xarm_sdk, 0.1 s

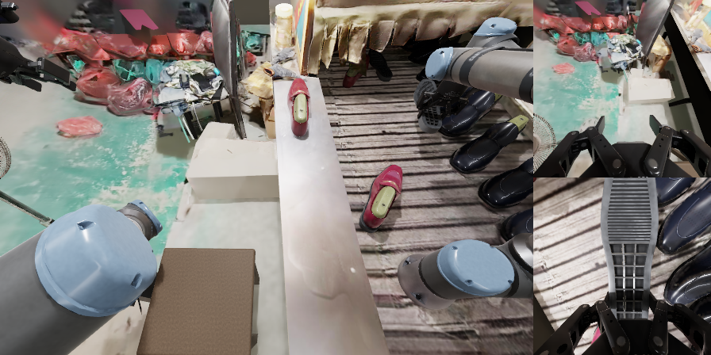R 548 -610 148, 0 0 -100, -30 -95 0, 71. L 370 524 414, 47 0 -88, -1 -100 0, 87. Camera -121 -19 752, 55 3 -83, 2 -100 -2
right.set_servo_cartesian([548.2, -610.3, 148.0, -179.9, 0.3, -17.6])
right.set_gripper_position(689)
left.set_servo_cartesian([370.2, 524.1, 414.0, -179.9, -28.2, -0.6])
left.set_gripper_position(847)

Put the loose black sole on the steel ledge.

right.set_servo_cartesian([503.7, -565.8, 167.5, -179.9, 0.3, -14.7])
right.set_gripper_position(305)
